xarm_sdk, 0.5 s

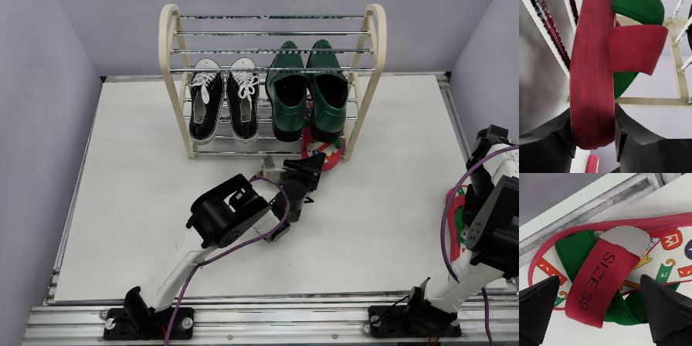R 245 -501 73, -25 -53 -81, -89 46 -3, 88. L 416 -117 54, 95 -31 -5, 5 -1 100, 30. Camera -144 44 952, 50 0 -87, -1 -100 -1
right.set_servo_cartesian([244.9, -501.2, 73.0, -177.9, -35.4, -118.9])
right.set_gripper_position(848)
left.set_servo_cartesian([416.2, -116.6, 54.0, 92.8, 0.1, 72.1])
left.set_gripper_position(290)

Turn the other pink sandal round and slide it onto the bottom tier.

right.set_servo_cartesian([245.5, -502.7, 73.3, -177.7, -35.8, -118.6])
right.set_gripper_position(175)
left.set_servo_cartesian([416.5, -116.6, 54.7, 92.8, 0.1, 72.1])
left.set_gripper_position(502)
